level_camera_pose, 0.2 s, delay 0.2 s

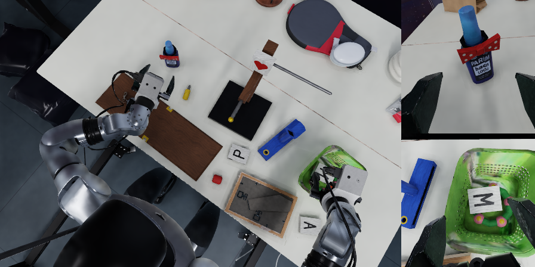R 325 714 44, 24 77 60, 94 -2 -35, 69. L -113 731 339, 30 27 91, 90 25 -37, 69. Camera 833, 0 98 22, 100 0 0
R581679261524577560594498465069 L472683335530527591590525463069

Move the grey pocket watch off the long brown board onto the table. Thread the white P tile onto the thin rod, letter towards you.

R565683267501586551598489516070 L466687329538559571555548431069
